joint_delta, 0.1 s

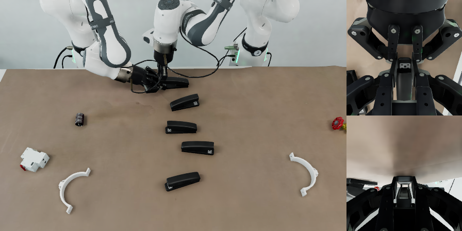R joints 2 1 34 -159 109 131 22, 253 -40 14, -7 84 -54, -100 -8 0, 29. L joints -40 2 -24 -136 0 145 24, 255 -51 58, 2 -11 -99, -100 -10 -1, 26. Camera 1038 -34 891, -58 3 -81, 3 100 2

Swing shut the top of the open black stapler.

R500500500500500500500529 L502501501499496497507532
